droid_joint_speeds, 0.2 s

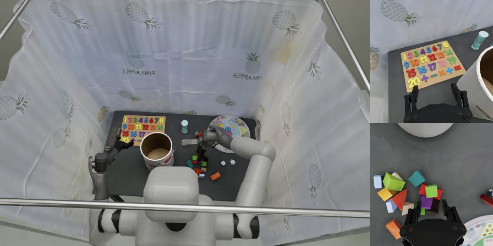R joints 88 24 -127 -72 51 22 40, 453 -93 71, -2 25 -97, 100 5 0, 45. L joints 7 24 -18 -116 -8 57 -32, 471 329 211, 79 -20 -58, -25 -97 -1, 72. Camera -121 -33 1366, 53 2 -85, 4 -100 0

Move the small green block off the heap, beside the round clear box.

[-0.03, -0.10, -0.06, 0.16, -0.17, -0.31, 0.13, 0.38, 0.00, 0.00, 0.00, 0.00, 0.00, 0.00, 0.00, 0.00]
